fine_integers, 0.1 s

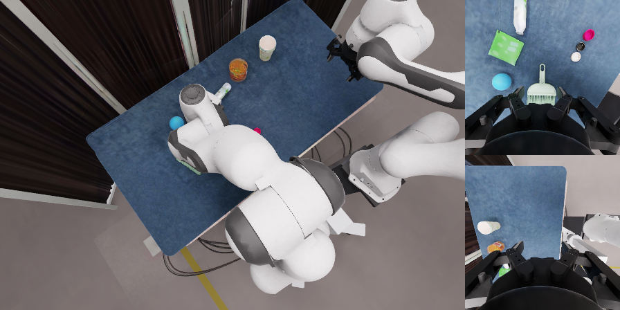R 336 -251 316, 1 0 -100, -100 -2 -1, 85. L 489 217 125, 0 0 -100, -94 -33 0, 75. Camera 157 336 1144, 18 -15 -97, -60 -80 1
33650,-25092,31576,-22425,21908,-189,8493,48856,21658,12524,-25610,18160,-14,7511

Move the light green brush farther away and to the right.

33650,-25093,31576,-22424,21909,-188,8491,48776,21554,14183,-25620,18166,-10,8482
